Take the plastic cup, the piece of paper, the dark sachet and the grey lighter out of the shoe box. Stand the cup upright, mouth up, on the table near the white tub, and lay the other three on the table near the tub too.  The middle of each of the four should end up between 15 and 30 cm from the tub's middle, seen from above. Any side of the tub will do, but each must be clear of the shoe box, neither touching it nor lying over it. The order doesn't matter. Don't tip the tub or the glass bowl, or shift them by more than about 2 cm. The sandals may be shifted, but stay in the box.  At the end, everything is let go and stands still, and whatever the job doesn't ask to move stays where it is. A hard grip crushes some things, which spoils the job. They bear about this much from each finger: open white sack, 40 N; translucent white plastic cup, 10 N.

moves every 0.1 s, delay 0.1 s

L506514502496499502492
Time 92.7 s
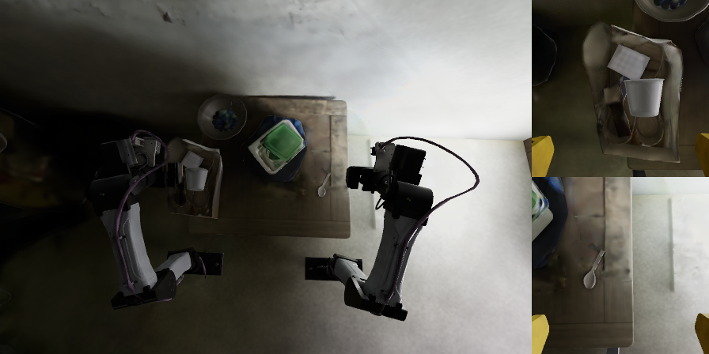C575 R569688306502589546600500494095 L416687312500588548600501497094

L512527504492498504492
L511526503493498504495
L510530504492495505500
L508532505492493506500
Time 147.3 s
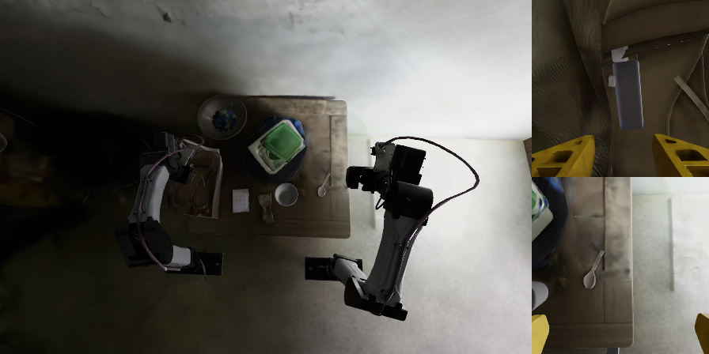C575 R569688306502589546600500494095 L416740322498599512595506468038

L503515503495494499500
L503512503497495499500
L502512501497497499500
L502513501496498500500
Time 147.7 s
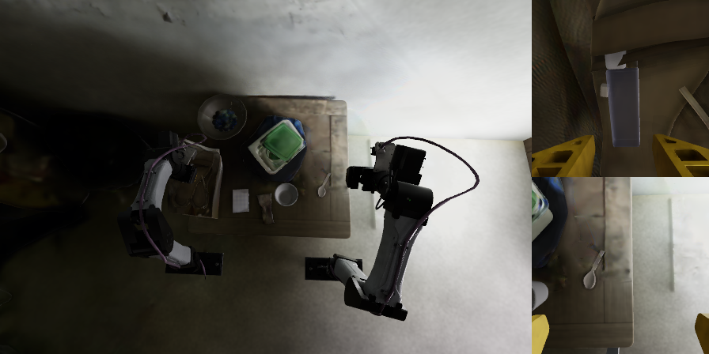C575 R569688306502589546600500494095 L416745322499600506596503472038

L502515501495498500500
L502514502496498500500
L502512501496499500500
L501511501497499500500
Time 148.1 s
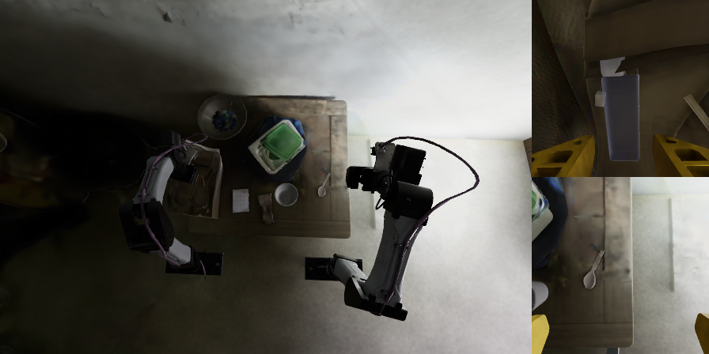C575 R569688306502589546600500494095 L417749322500600502596501473038

L501509501
L501507500
L501505501
L501505500
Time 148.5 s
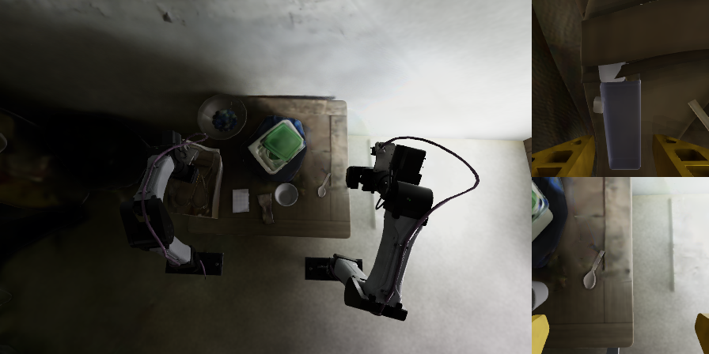C575 R569688306502589546600500494095 L417750322500600500596500473038

L501505500
L501504500
L501503500
hold
hold
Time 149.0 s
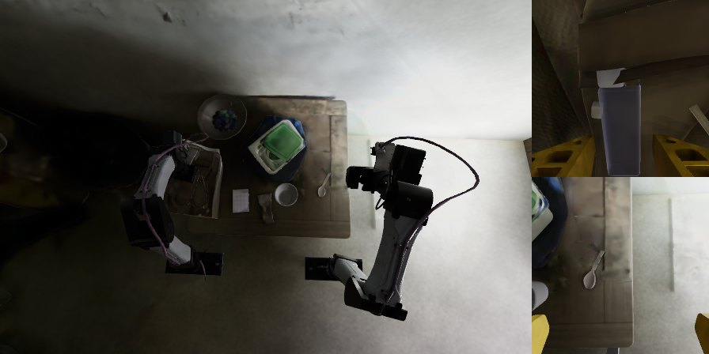C575 R569688306502589546600500494095 L417751322500600500596500474038

hold
hold
L500500499499500500476
L500500499499500500476
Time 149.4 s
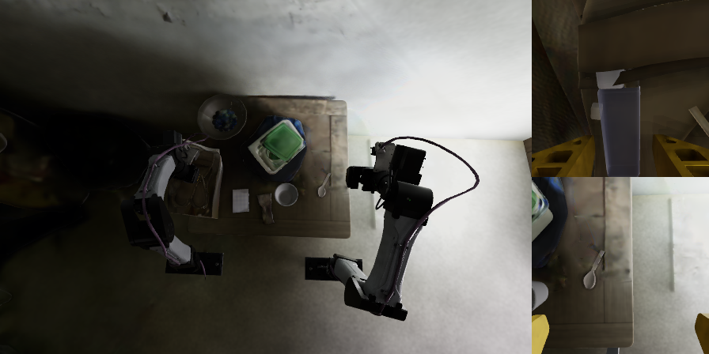C575 R569688306502589546600500494095 L417751322500600500597500474032

L500500499499500500488
L500500499500500500494
L497499492500500500494
L494498486500499500494
L492496480500499500504
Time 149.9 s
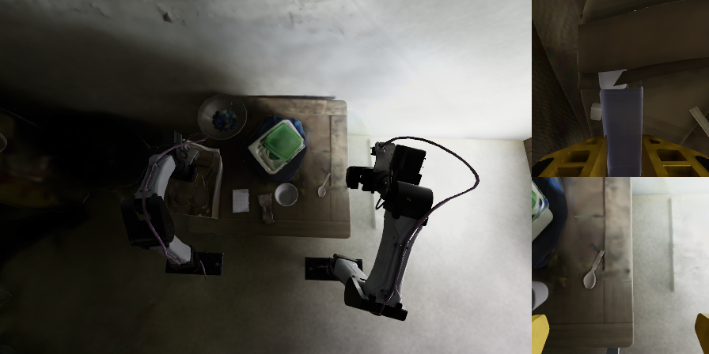C575 R569688306502589546600500494095 L417751322500600500597500474021

L492494474
L492480473504500501500
L493466477510500501500
L494453485516501502500
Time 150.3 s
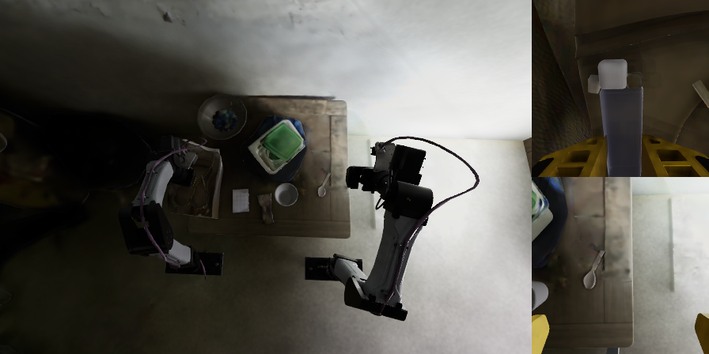C575 R569688306502589546600500494095 L416750317500600502597501475021

L494447491519501502500
L496465493513501502500
L497485492505501501500
L498499492
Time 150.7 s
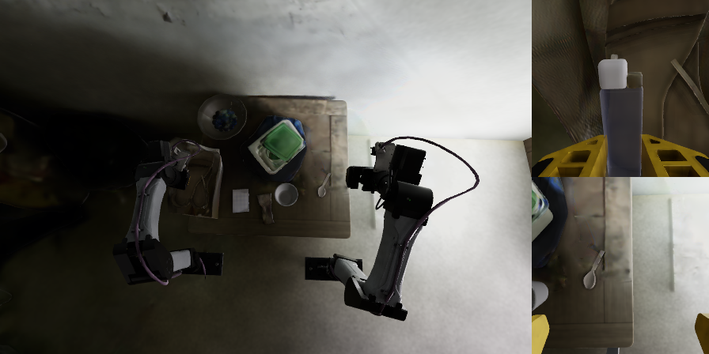C575 R569688306502589546600500494095 L415735316497598520597508476021

L498502493
L498502494
L498502495
L498501496
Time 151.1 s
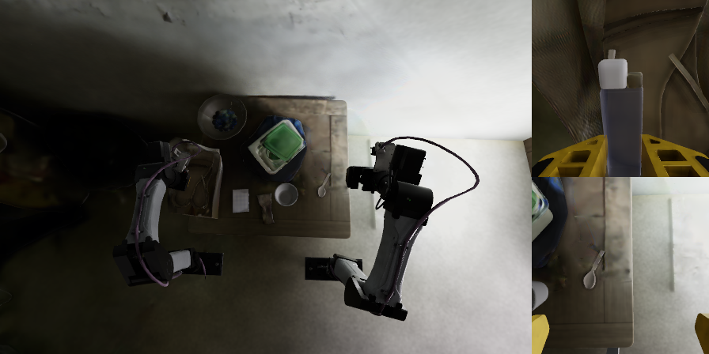C575 R569688306502589546600500494095 L415735315497598519597508475021

L498499498
L499497500
L500497501
L500497500
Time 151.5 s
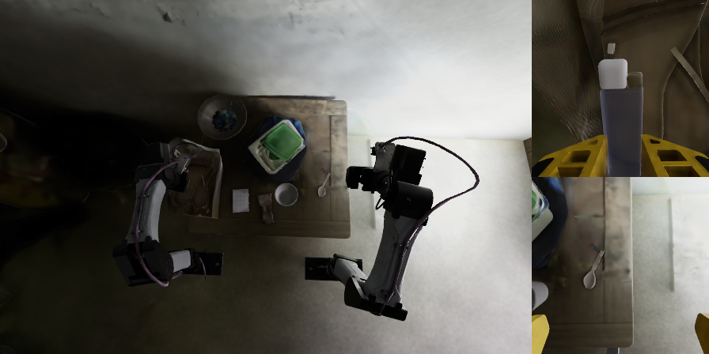C575 R569688306502589546600500494095 L414736314497598518596507475021

L500498501
hold
hold
hold
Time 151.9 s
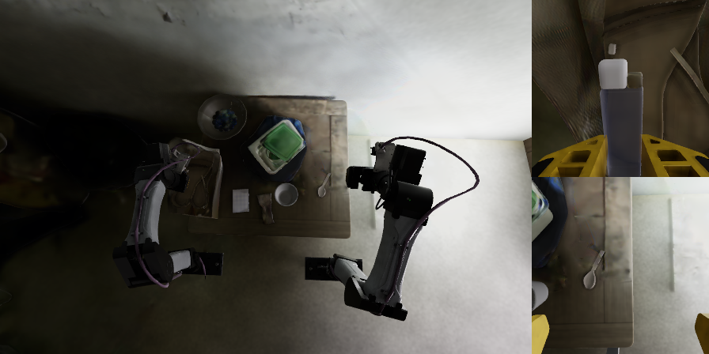C575 R569688306502589546600500494095 L414735314497598519596508475021

L515500503501497499500
L530500505502494498500
L536500507502493497500
L540499508502491498500
L539499510503487498500
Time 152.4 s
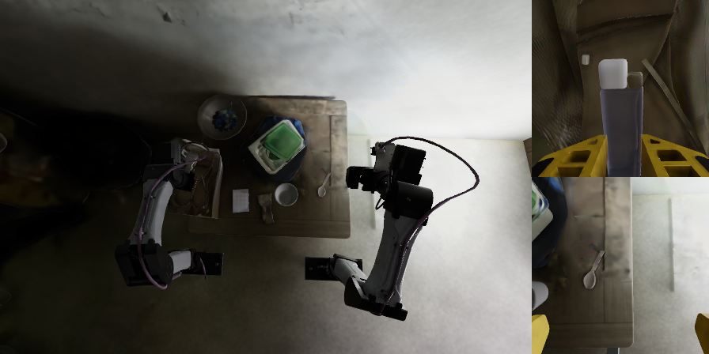C575 R569688306502589546600500494095 L423735315499598519597505476021

L542499511503486498500
L532499512503487498500
L531499514503486499500
L534499516503485499500
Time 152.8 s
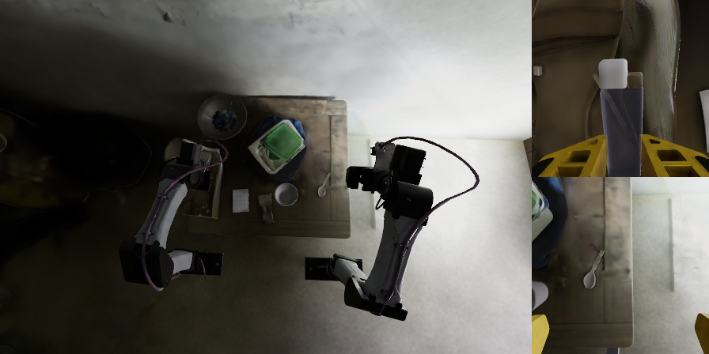C575 R569688306502589546600500494095 L436735315501598520599502483021

L541499517503485499500
L534499515503487499500
L532499515503486499500
L534499516504485499500
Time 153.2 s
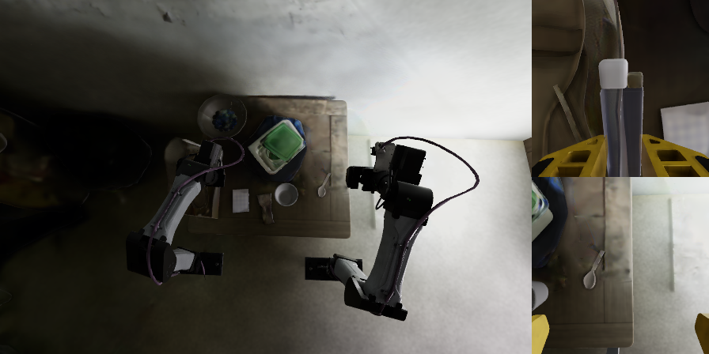C575 R569688306502589546600500494095 L448735317501598521600500492021

L541500517504485499500
L535500514503488500500
L528512513503486499500
L523524512504484499500
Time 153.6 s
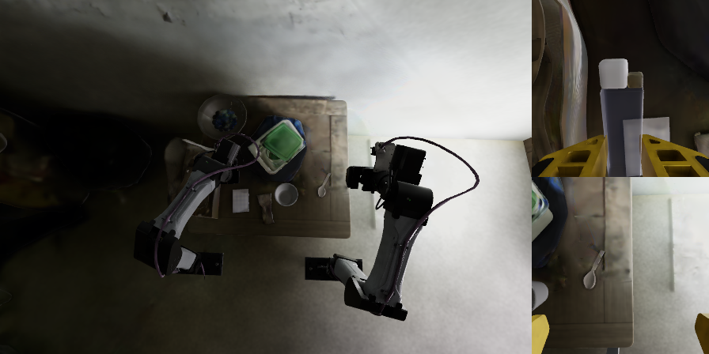C575 R569688306502589546600500494095 L460735320502597523600498502021

L524532512504483499500
L518540509502485500500
L510539508501488501500
L502535508501490501500
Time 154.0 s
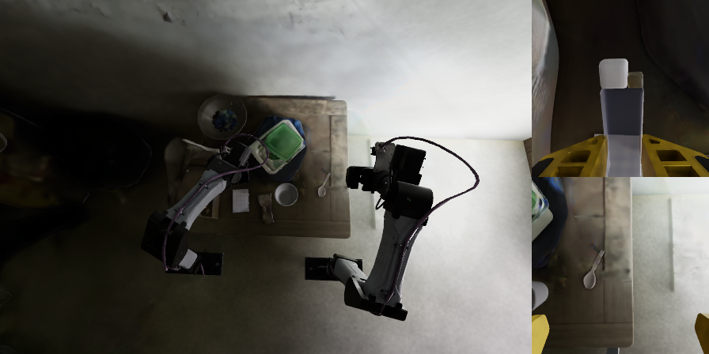C575 R569688306502589546600500494095 L466744321501597523599496514021

L501528507502492502500
L500523507501494503500
L499521506500496504500
L498520505498497504500
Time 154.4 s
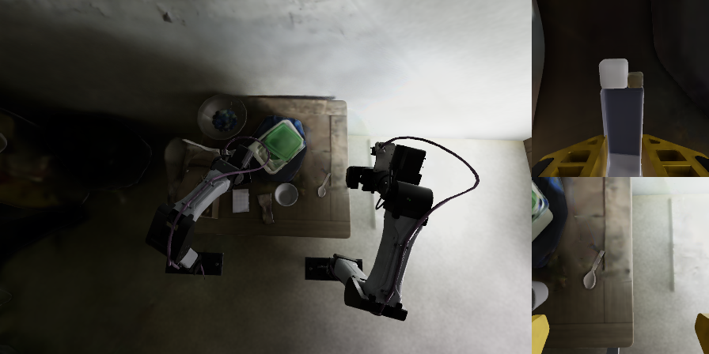C575 R569688306502589546600500494095 L466751322500597523598495520021

L497519504498498505500
L498517503497498505500
L498516503498498505500
L498514504498498504500
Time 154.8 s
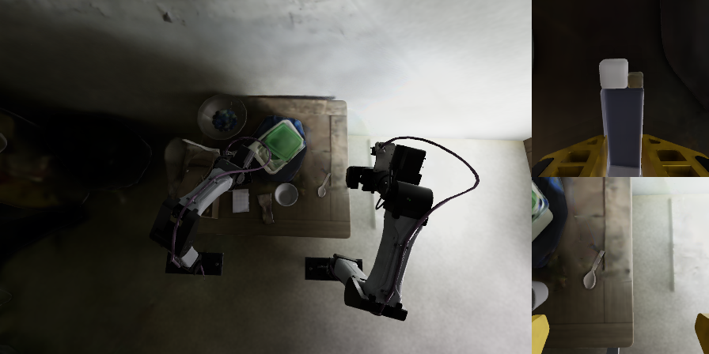C575 R569688306502589546600500494095 L466755322498598520598498521021

L498510505499498504500
L499508506500498503500
L499506506501498503517
L499505506501498503517
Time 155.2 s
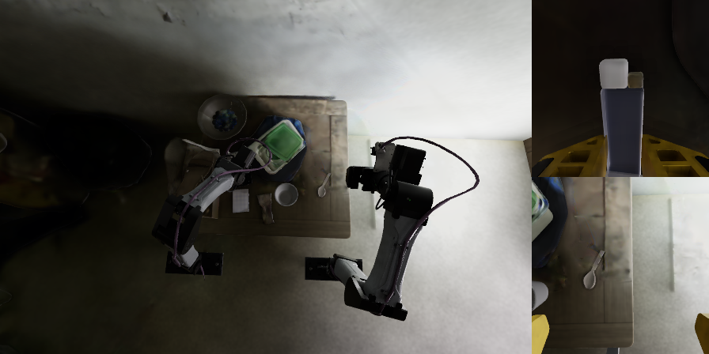C575 R569688306502589546600500494095 L466757321497598518598499521023

L499505506501498503512
L499505506501498503500
L499505506501498503500
L499504505
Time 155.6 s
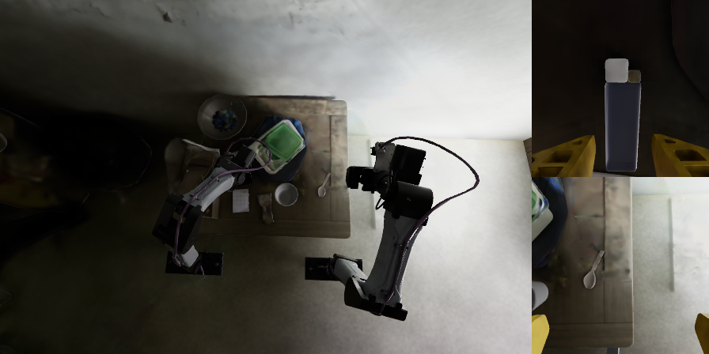C575 R569688306502589546600500494095 L466758322496598518598500522037

L499502503
hold
hold
hold
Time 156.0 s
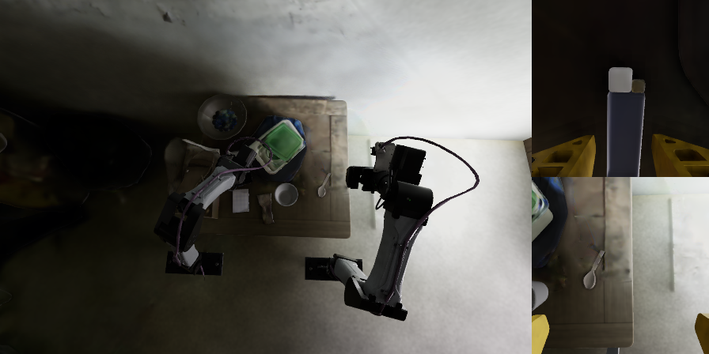C575 R569688306502589546600500494095 L465759323494598519597501523037

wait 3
L502485499504501498500
L503471498508501496500
L501452495508501495500
L498438490508501496500
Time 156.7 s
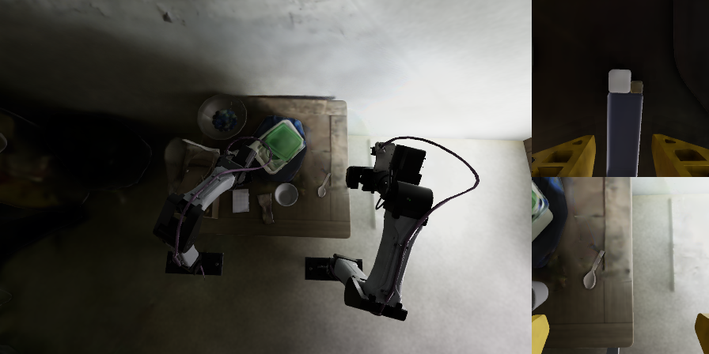C575 R569688306502589546600500494095 L466756323496598522597499523037

L493431482502501499500
L489430474496501502500
L486436470492501504500
L484444465489501505500
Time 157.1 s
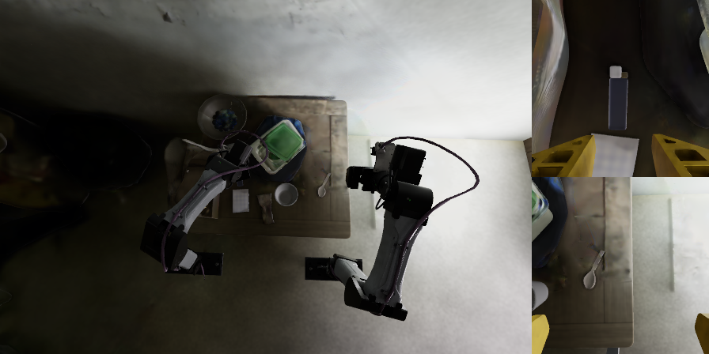C575 R569688306502589546600500494095 L466735323499596528597494523037

L485465468490501505500
L488483473492501504500
L491494478494501503500
L495495484496501501500
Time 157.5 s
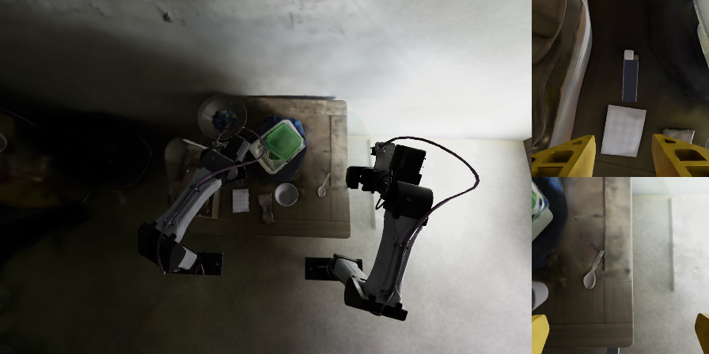C575 R569688306502589546600500494095 L463725318495598521597500523037

L497494488
L498494490
L499494492
L500496495
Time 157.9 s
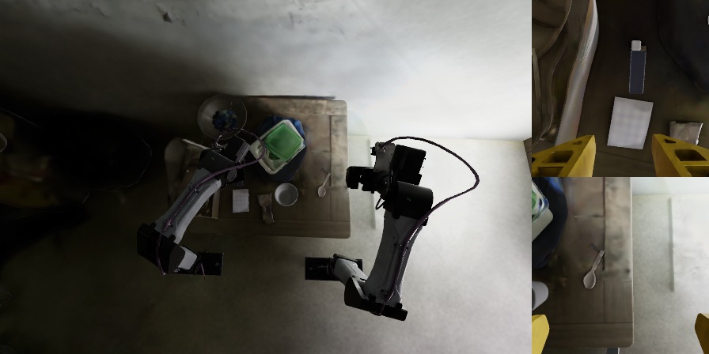C575 R569688306503589546600500494095 L462724316494598519597501523037

L501499497
L501503498
L501503499
L501503499
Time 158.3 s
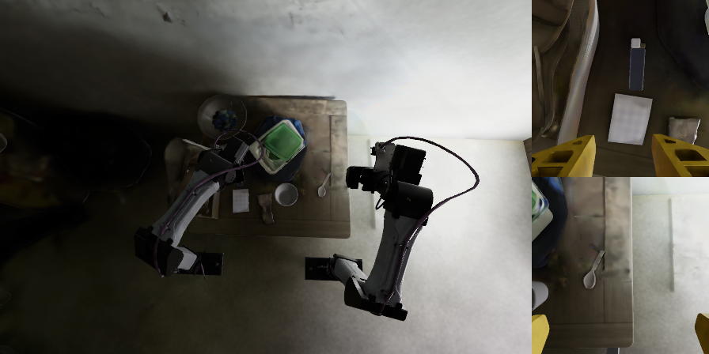C575 R569688306503589546600500494095 L462723315495598520597501522037

L501502500
hold
hold
hold
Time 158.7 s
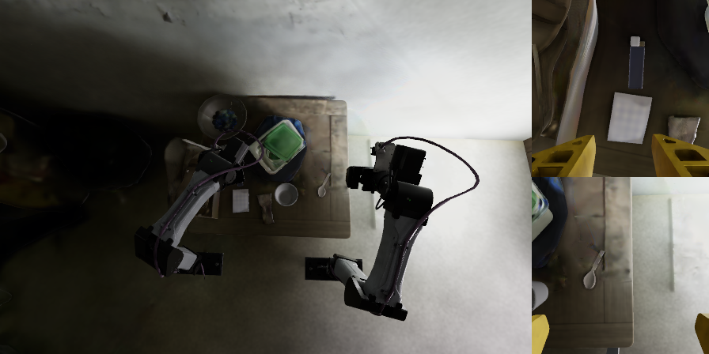C575 R569688306503589546600500494095 L462723314495598519597500522037

hold
hold
hold
hold
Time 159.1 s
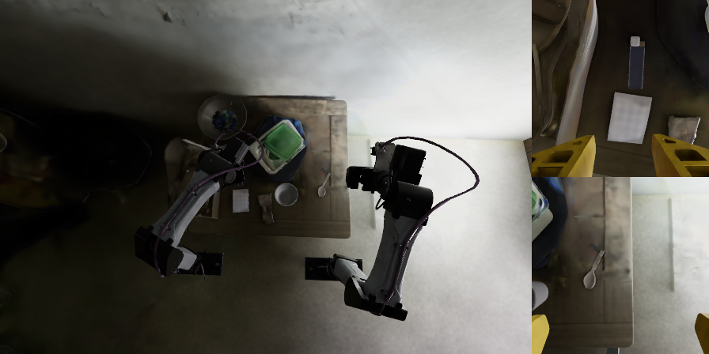C575 R569688306503589546600500494095 L462723314495598519597500522037

hold
hold
hold
hold
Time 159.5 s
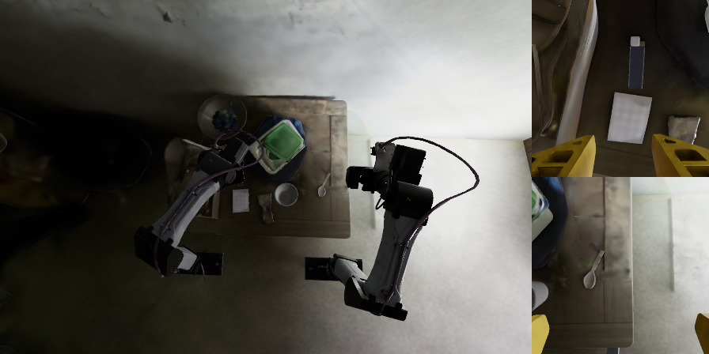C575 R569688306503589546600500494095 L462723314495598519597500522037

hold
hold
hold
hold
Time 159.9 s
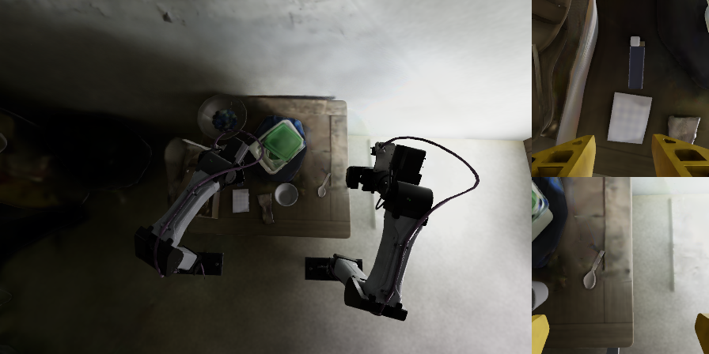C575 R569688306503589546600500494094 L462723314495598519597500522037

done
